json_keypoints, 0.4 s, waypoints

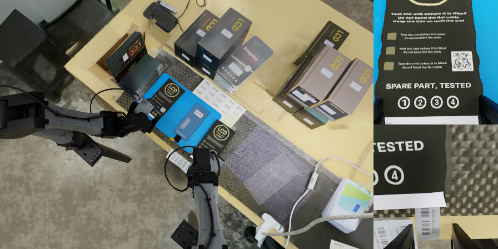R 208 -157 16, 11 -1 -99, 2 -100 1, 33. L 274 167 21, 70 0 -71, -1 -100 0, 78. Camera 153 -111 924, 19 14 -97, 63 -78 1
{"right": {"points": [194.7, -155.8, 134.8, 207.5, -130.5, 15.2, 208.5, -183.4, 15.8]}, "left": {"points": [190.3, 168.0, 107.1, 273.9, 118.3, 21.3, 274.7, 216.6, 21.5]}}

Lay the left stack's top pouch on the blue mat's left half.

{"right": {"points": [197.2, -152.2, 129.8, 212.2, -127.4, 10.5, 212.3, -179.3, 11.0]}, "left": {"points": [190.3, 167.9, 107.3, 273.9, 120.6, 21.4, 274.7, 214.3, 21.8]}}
